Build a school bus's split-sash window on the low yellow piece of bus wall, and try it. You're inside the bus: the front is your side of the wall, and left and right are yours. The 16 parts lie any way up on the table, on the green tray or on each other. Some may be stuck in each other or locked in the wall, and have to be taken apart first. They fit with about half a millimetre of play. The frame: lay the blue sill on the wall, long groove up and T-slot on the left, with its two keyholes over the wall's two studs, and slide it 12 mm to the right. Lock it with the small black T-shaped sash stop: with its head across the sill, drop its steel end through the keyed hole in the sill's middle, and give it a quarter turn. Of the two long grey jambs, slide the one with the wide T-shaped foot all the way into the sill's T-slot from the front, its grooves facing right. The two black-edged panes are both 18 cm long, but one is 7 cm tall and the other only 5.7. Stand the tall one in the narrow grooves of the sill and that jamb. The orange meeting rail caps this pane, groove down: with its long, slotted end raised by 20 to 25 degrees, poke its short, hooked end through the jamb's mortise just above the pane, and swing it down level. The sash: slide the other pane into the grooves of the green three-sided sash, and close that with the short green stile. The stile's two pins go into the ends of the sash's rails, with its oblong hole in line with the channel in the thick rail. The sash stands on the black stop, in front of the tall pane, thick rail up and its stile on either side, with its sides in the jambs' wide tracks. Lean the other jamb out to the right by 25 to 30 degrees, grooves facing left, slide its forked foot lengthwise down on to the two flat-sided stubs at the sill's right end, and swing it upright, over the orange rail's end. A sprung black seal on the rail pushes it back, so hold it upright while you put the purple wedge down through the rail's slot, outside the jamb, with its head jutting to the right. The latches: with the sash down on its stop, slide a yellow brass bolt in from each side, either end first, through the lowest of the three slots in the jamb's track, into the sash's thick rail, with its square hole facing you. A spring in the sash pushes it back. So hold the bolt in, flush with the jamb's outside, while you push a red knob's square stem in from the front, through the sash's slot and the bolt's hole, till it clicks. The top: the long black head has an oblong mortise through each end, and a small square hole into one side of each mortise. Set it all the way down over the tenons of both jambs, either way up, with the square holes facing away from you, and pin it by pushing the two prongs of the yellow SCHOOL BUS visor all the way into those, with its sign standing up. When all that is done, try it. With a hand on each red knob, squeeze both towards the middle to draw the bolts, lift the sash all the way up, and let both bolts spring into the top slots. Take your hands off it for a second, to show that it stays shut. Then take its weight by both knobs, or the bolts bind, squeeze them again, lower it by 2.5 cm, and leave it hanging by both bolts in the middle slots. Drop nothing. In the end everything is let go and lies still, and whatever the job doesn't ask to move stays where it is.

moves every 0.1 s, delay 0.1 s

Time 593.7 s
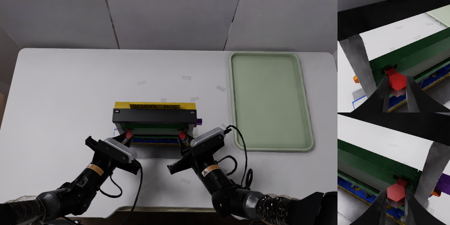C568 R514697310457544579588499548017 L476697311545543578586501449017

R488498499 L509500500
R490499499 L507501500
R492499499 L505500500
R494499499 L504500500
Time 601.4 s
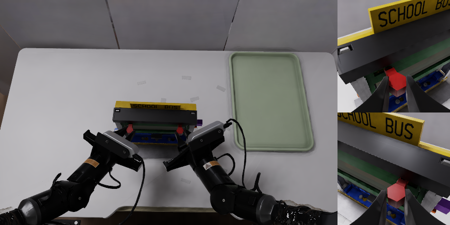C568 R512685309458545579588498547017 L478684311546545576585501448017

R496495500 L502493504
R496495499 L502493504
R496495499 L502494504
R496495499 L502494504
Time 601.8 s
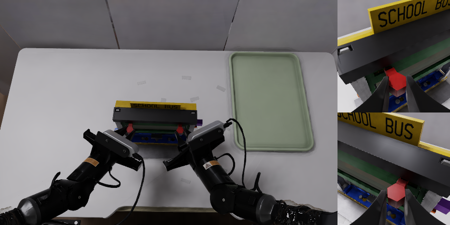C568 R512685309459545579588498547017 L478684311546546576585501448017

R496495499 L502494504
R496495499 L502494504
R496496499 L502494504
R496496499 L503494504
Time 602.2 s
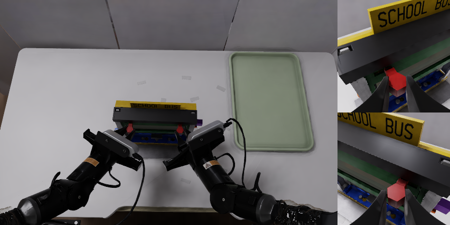C568 R512685309459545579588498547017 L478684311546545576585501448017

R497497499 L503494504
R497497499 L503494503
R497497499 L503494503
R497497499 L503494503
R497497499 L503494503
R497497499 L503494503
R497497499 L503494503
R497497499 L503494503
R497497499 L503494503
R497497499 L503494503
R499498499 L500494504
R501500499 L498495504502499499490
R502500499 L497495504
R503500499 L496495504
R505501499 L495496504
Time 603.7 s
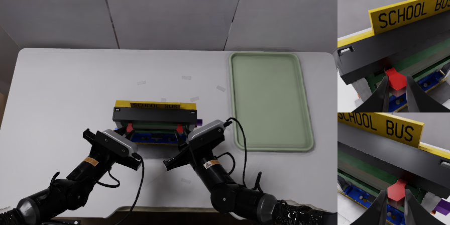C568 R512684309458544579588498548017 L478684311547545576585501447017

R506502499 L494496504
R505502499 L494497504
R505502500 L494497505502497499490
R505502500 L494497505501497499490
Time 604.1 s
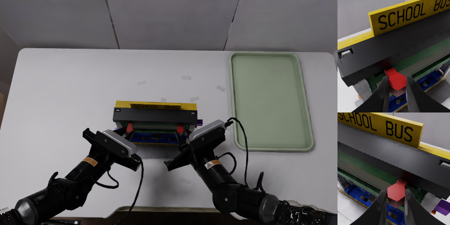C568 R512684309457544579587499549017 L478683311548545575584502446017

R505502500 L494497505501497499490
R504502500 L494497505501497499490
R505502501 L494497505502496499490
R505502501 L494497505502496499490
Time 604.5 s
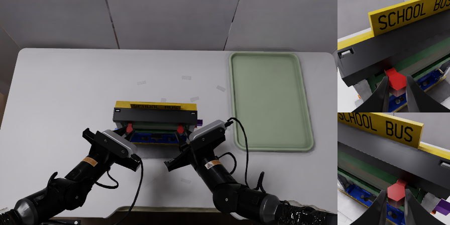C568 R512684309456544578587499549017 L478683310548545575584502446017

R505502501 L494497506502496499490
R505502501 L495497506501496498490
R505502501 L494497506501496498490
R504502501 L494497505501496498490
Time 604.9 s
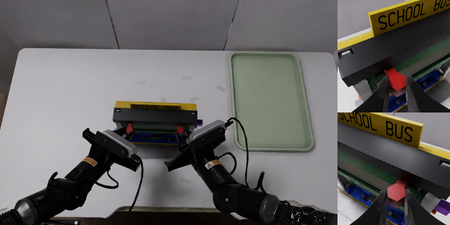C568 R512684309456544578587499549017 L478683310548545575584502446017

R504502501 L494497505502496499490
R504502501 L494497506502496499490
R504502501 L494498506501496498490
R504503501 L494499506501496498490
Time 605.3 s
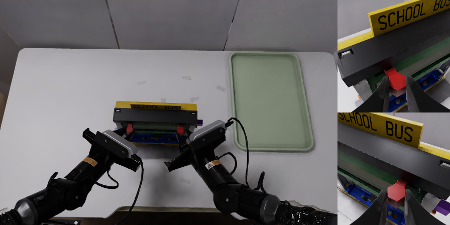C568 R512684309456544578587499549017 L478683310548545575584502445017

R504504501 L494499506501496498490
R505504501 L494500506502496499490
R505504501 L494500506502496499490
R505504501 L494500506502496499490
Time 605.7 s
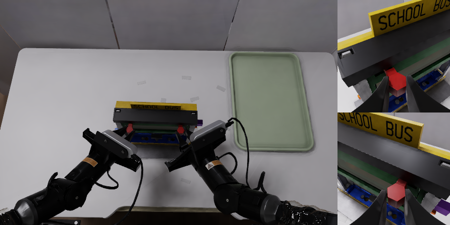C568 R512684309456544578587499550017 L478683310548545575584501445017

R505504501 L494500506501496499490
R505504501 L494500506501496499490
R504504501 L494500506501496499490
R504504501 L494500506501496499490
R504504501 L494500506501496499490
R504504501 L494500506501496499490
R504504501 L494500506501496499490
R504504501 L494500506501496500490
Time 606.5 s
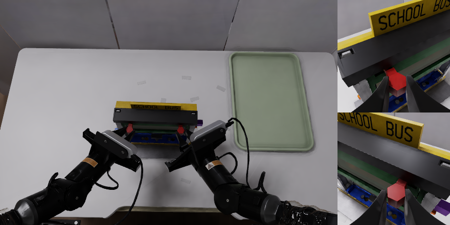C568 R512684309456544578587499550017 L478683310548544575584501446017

R504504501 L494500505501497500490
R504504501 L494500505501497500490
R504503501 L494500505501497499490
R504503501 L495500505501497500490
R504503501 L495500505501497499490
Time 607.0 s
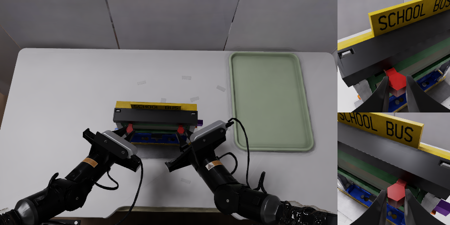C568 R512684309456543578587499550017 L478683310549544575584501445017

R503503501 L495500505501497500490
R503503501 L495500505501497500490
R504503501 L495500505501497500490
R504503501 L495500505500497499490
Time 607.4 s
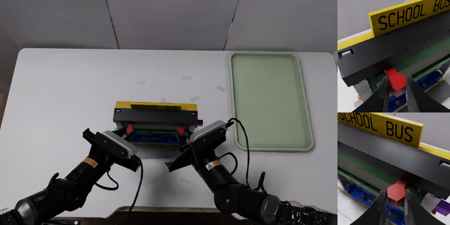C568 R512684309456543578587499550017 L478683310549544576584501445017

R503503501 L495500505500497499490
R503503501 L495500505501497500490
R504503501 L495500505501497500490
R504502501 L496500503501497500490
R504502501 L496500502500497500490
R504502501 L495500503500496500490
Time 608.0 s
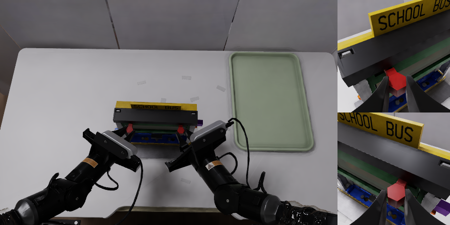C568 R512684309456543578587499550017 L478683310548544576584502445017

R504502501 L495500503500496499490
R504502501 L495499503500497499490
R504502501 L495499503500497499490
R504502501 L495500504500497499490
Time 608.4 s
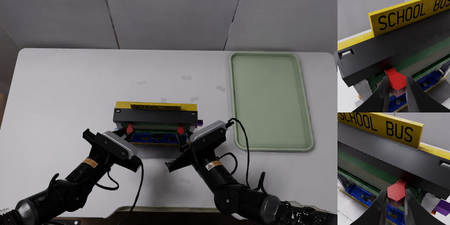C568 R512684309456543578587499550017 L478683310548544576584502446017

R504502501 L495500504500497499490
R504502501 L495500503500497499490
R504502501 L496500503500497499490
R504501501 L496500503500497499490
R503502501 L495499504500497499490
R503501501 L495499504500497499490
R502501501 L495500503500497499490
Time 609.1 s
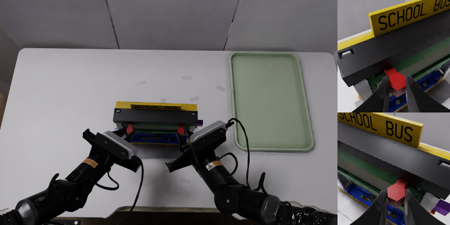C568 R513684309456544578587498550017 L478683310548544576584502446017

R502501501 L496500503500497499490
R502501501 L495500503500497499490
R502501501 L495500504500497499490
R502501501 L495500504500497499490
R502501501 L495500504500497499490
R502501501 L496500503500497499490
R502501501 L496500503
R502501501 L495500503
R502501501 L495500504500497499490
R502501501 L495500504500497499490
R502501501 L495500503500497499490
R501501501 L496500503
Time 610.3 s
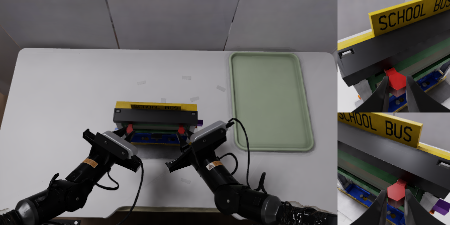C568 R513684309456544579587498550017 L478683310548544576584502446017

R501501501 L495500503
R501501501 L495500504
R502501501 L495500504
R502501502 L494500504
R503501502 L493500504
R504501502 L493500504
R505501502 L491500504
R505501503 L490500504
R505501503 L489500504500497499490
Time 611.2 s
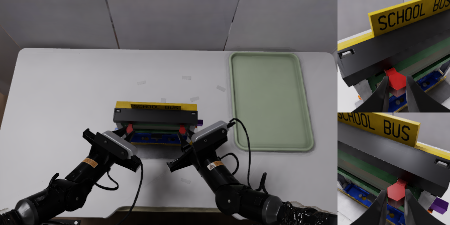C568 R513684309456544579587498549017 L478683310549544576583502445017

R504501502 L490500504500496499490
R503501502 L491499503500497499490
R503501502 L492499503500497499490
R503501502 L492500503500497499490
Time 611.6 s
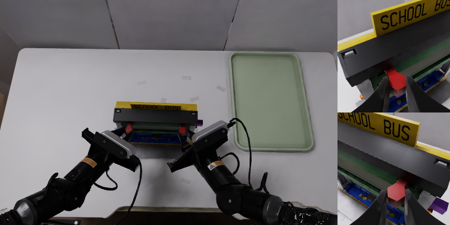C568 R513684309456544578587498550017 L477683311549544576583502445017

R503501502 L492500503500496499490
R503501502 L492499503500496499490
R503501502 L492499503500496499490
R503501502 L492499503500497499490
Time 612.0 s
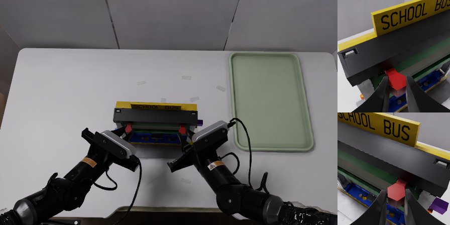C568 R514684309456544578587498550017 L477683311548544576584503445017

R503501502 L493499503500497499490
R503500502 L493500503500496499490
R503500502 L493499503500497499490
R502501502 L493499503500497499490
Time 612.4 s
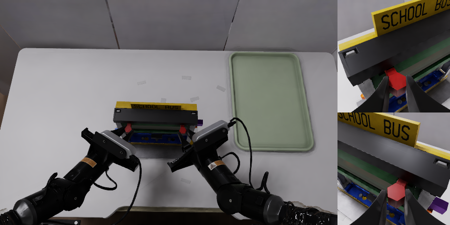C568 R514684309455544578586499550017 L477683311548544576583503445017

R502501502 L493499503500497498490
R502501502 L493500503500497499490
R502500502 L493500503500497499490
R502501502 L493500503500497499490
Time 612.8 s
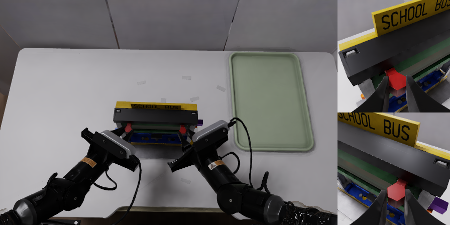C568 R514684309455544578586499550017 L477683311549544576583502445017

R502501501 L493499503500496499490
R502500501 L493499503500496499490
R503501502499503500490 L492500504500496499490
R504501502499505500490 L492500505500494499490
R504501503500506500490 L492500505500493499490
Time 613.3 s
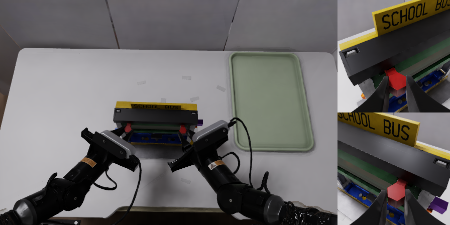C568 R514684309457544579587499549017 L477683311548544576584502446017

R503501503500507500490 L491500506500492499490
R501501503499505501490 L493500504500494499490
R501500504500504501490 L493500504500496499490
R500501503500503501490 L494500504500496499490
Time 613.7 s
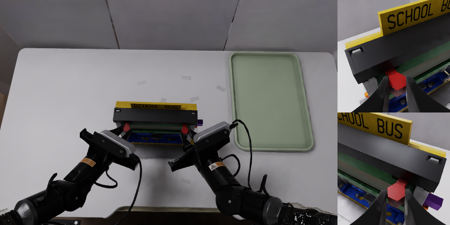C568 R515684309459544580589498546017 L476683311545544578586503449017

R500501503 L494500504500496499490
R500501504500503501490 L495500504500497499490
R501501504500503501490 L494500504500496499490
R500501504499503501490 L494500504500496499490
R500501504 L494500504500496499490
R500501503 L494500504500496499490
R500501503 L494500504500496499490
R500501503 L494500504500496499490
R500501503 L494500504500497499490
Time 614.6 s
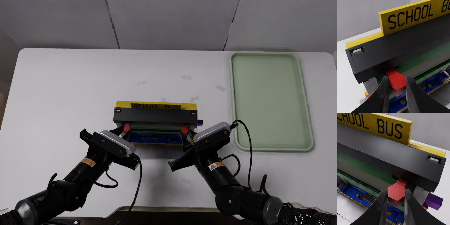C568 R515684309459544580589498546017 L476683311545544578586502449017

R500501503 L494500504500497499490
R500501503500503500514 L494500504500497499514
R500501503500503500512 L495500503500497499512
R500501503500502500508 L495501503500497500509
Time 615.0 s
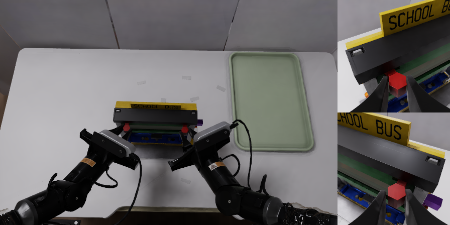C568 R515682310461542582590498544027 L476682312545542579586502450027

R498507500 L495504501498498500500
R498509498496500500500 L494504501498497500500
R498509498496500500500 L494504501498497500500
R500507494496500500500 L493503497498498500500
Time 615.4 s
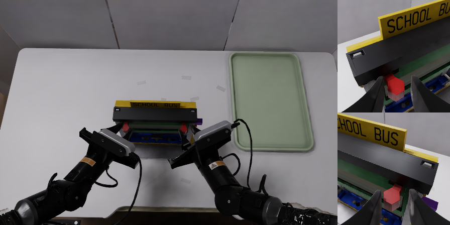C568 R516682310461541583590497544027 L476682312545542579586503450027

R501505490496500500500 L490500493498497499500
R501506490496500500500 L491500493498497499500
R502509489496500499500 L490501491497498500500
R502511488495499498500 L490505490496498500500
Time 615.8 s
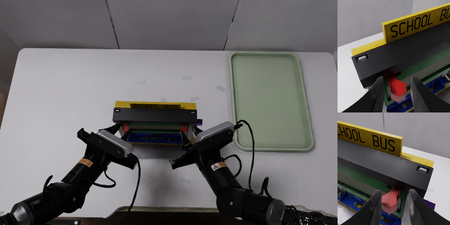C568 R516679309461539584591498542027 L475680311544540580587504451027

R502512486495499498500 L491506489496498500500
R502513486494498498500 L491508487495499500500
R502513486494498498500 L491509487495499501500
R502514485494498498500 L491510487495499501500
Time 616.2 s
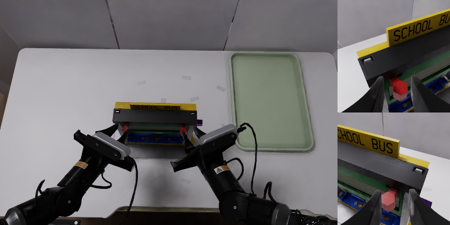C568 R518677307462539584591498542027 L473677309544539581587503451027

R500515486495498498500 L492511488495500501500
R499516489495498498500 L493512491495499501500
R498516492495498498500 L495512493495499500500
R498516493494498498500 L496513493495500500500
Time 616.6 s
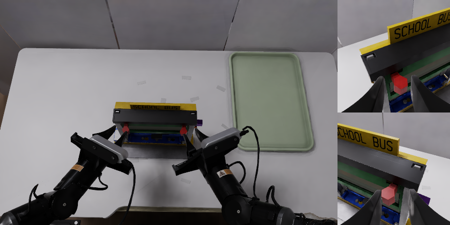C568 R518677306462539584591498542027 L473677308543540581587503451027

R498516493494498498500 L495512494496499500500
R497516493495498498500 L496512494496500500500
R497516493495498498500 L496511495496500500500
R497516493495498498500 L496511495496500500500
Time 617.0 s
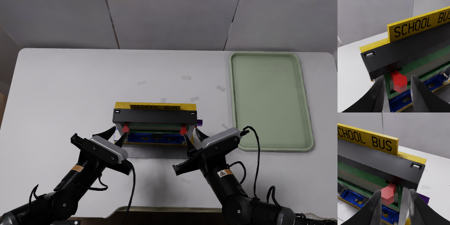C568 R519677305462539584591498542027 L473677307543540581587503452027

R497516493494498498500 L496512495496500501500
R497516493494498498500 L496512495495500501500
R496516493495498498500 L495512495495500501500
R496515493495498498500 L496512495495500500500
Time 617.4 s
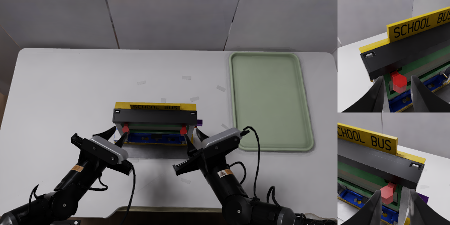C568 R519677305463539584591498542027 L473677307544540581587504451027

R496515493495498499500 L497512494495500500500
R496515493495497499500 L496512494495499499500
R496515493494498499500 L496511495495499500500
R497510496494498499500 L497508497495499500500
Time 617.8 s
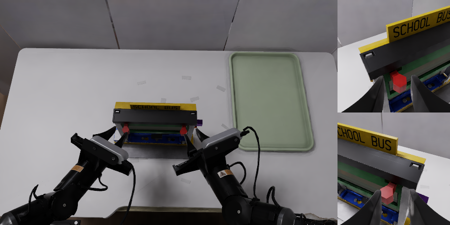C568 R519677305463539584591498542027 L473677307544540581587504451027

R499504498495497499500 L498504498495499500500
R497505497495497499500 L499504498496499500500
R494509495494497499500 L499506497496500499500
R493512493494497499500 L498508496495500499500
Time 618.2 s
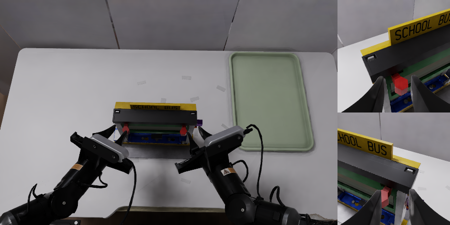C568 R520675306463539585591497541027 L473676308542541581588504452027

R492513493494497499500 L498508496496500499500
R492513493494496500500 L499509495496501499500
R492513493494496500500 L498509495495500499500
R492513493494496500500 L498509495496500499500
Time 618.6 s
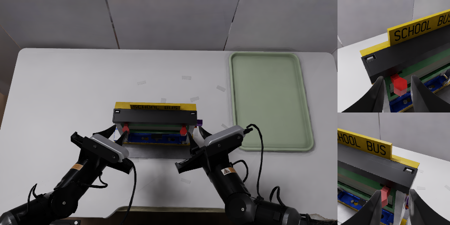C568 R520675306464539585591497541027 L473676308543540581587504452027

R492513493494496500500 L498509495496500500500
R492513493494497500500 L498509496495500499500
R492513493494497500500 L497510496495500499500
R492513493494496500500 L498509496495500499500
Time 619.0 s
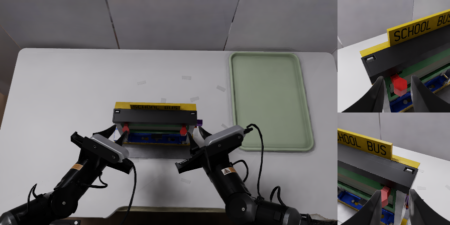C568 R520675306464539584591497541027 L473676308543541581587504451027

R492513494495496499500 L498509495496500499500
R492513493495496499500 L498509495496500499500
R492513493495497500500 L498509495496500499500
R492513493495497500500 L497509496496500500500
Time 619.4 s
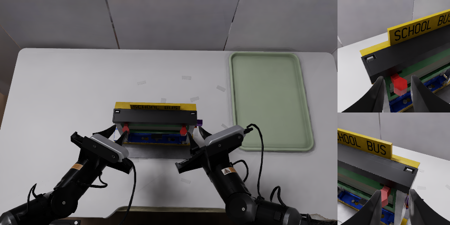C568 R520675306463539584591497541027 L473676308543541581587503452027

R492513494494497500500 L497509496496500500500
R492513494495497499500 L498509496496500500500
R492513494495497499500 L498509495496500500500
R492513494495497500500 L498509496496500500500
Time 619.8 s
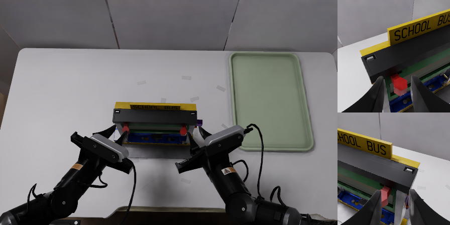C568 R520675306463539584591497541027 L473676308543541581587504451027

R493513494495497499500 L497509496496500499500
R493513494494497500500 L497509496496500499500
R492516493495497500500 L497511495496500499500
R491518491495497499500 L497513493496500500500
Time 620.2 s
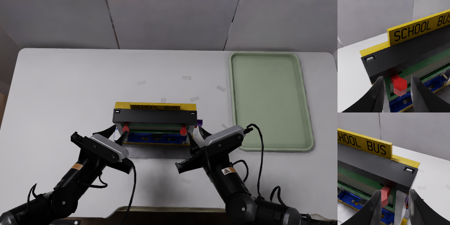C568 R520675306463539584591497541027 L473676308543540581587504451027

R490521491494497499500 L496515493495500500500
R491524491495497498500 L494516493496499500500
R492524491495497498500 L495515493496500500500
R493522492495497498500 L496514494496500500500
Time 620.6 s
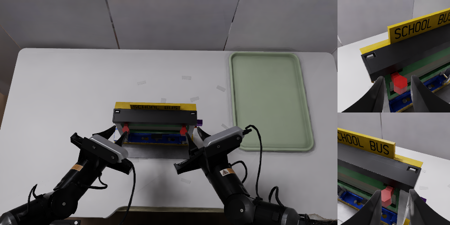C568 R519675306463539584591498541027 L472677308543540581588503452027

R494520493495497498500 L496512495496500500500
R495520493495497497500 L496512495496500501500
R495520493494497497500 L496512495496500501500
R495520493494497497500 L496512495496500501500
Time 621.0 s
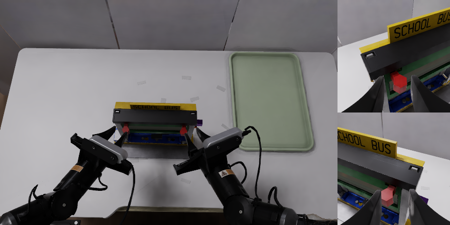C568 R519675305462538584591499541027 L473677307543540581587503452027

R495520493494497497500 L496513495496500501500
R495520493494497497500 L496513495496500501500
R495520493494497497500 L496512495496500501500
R495520493494497497500 L496512495495499501500
R495520493494497497500 L496513495495500501500
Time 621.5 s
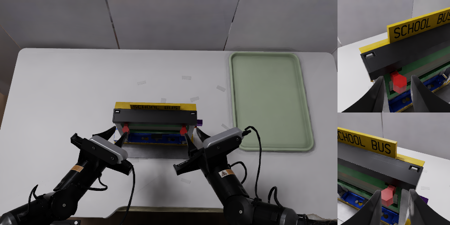C568 R519676305462539584591499542027 L473677307544540581587503451027

R496518493495498498500 L496512495496500501500
R497513495496499499500 L496511495496499500500
R498507497 L496512495496500500500
R498504498 L496512495496500500500
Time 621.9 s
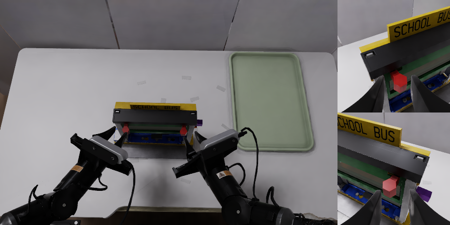C568 R518679304462542582590498543027 L472677307543540581587503451027

R498503498 L496512495495499500500
R498503498 L496512495495500501500
R498503498 L495512496495499501500
R498503498 L496512495496500500500
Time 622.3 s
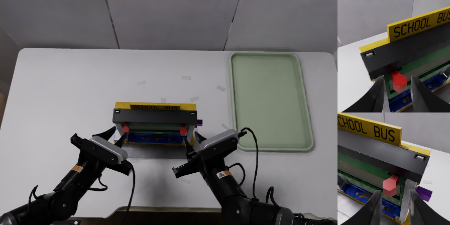C568 R518679304462542582590498543027 L472677307543540581587504451027

R498503498 L497511495495500500500
R498503498 L496511495495499500500
R499503498 L496512495496500500500
R499503498 L496511496495499500500
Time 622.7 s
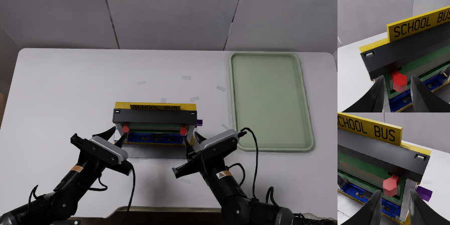C568 R518679304462542582590498543027 L472677307543540581587504451027

R499503498 L496511496495499500500
R499503499 L496512495496500500500
R499503498 L496511496496499500500
R499503499 L496511495495499500500
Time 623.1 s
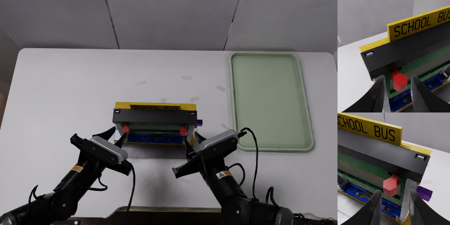C568 R518680304462542582590498543027 L472677307543540581587503451027

R499503499 L496512496496500500500
R499502499 L496511496496500500500
R499502499 L497511495495500500500
R499502499 L496513495495500501500
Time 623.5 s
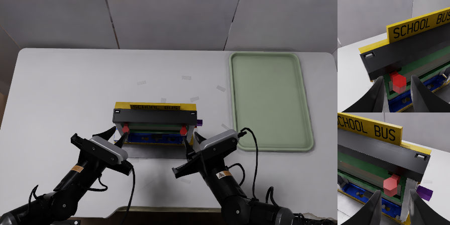C568 R518680304462542582590498543027 L473677307544540581587503451027

R499502499 L496513495495500501500
R499502499 L497512495495500500500
R499502499 L497512494495499500500
L497513494495499500500
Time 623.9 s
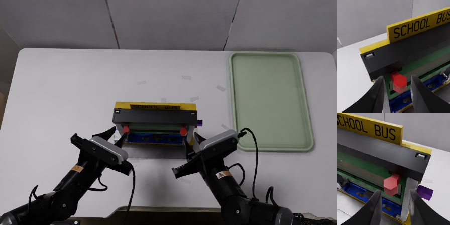C568 R518680304462543582590498543027 L473677307544540581587504451027

L496512495495499500500
L496512496495499500500
L496512496495500500500
R499502500499499500500 L497514496495500500500
R498504500499498500500 L499515495495502500500
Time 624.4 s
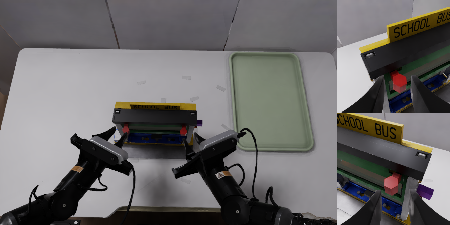C568 R518680304461543582590499543027 L473677307543540581587503451027

R498504502499497500500 L500516496495503501500
R498503503500497499500 L500519496495503502500
R498502504501497499500 L501521495494503502500
R498502504501497499500 L500521495494503501500
